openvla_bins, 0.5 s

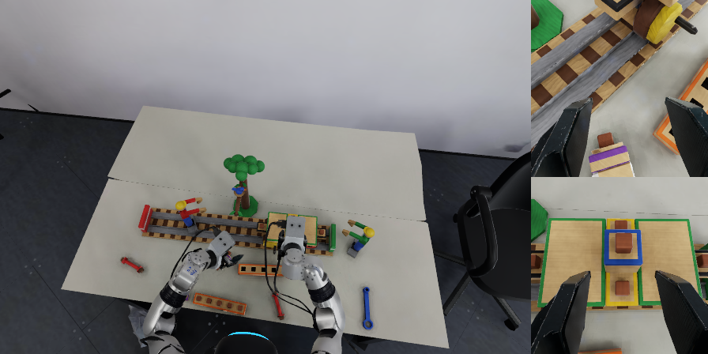R 79 166 986, 7 -30 95, 99 10 -4, 45. L -94 225 1028, 60 -7 79, 62 66 -42, 52. Camera 1073, 1 -49 -87

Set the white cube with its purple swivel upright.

128 128 128 128 128 128 142 108 137 118 106 94 121 160
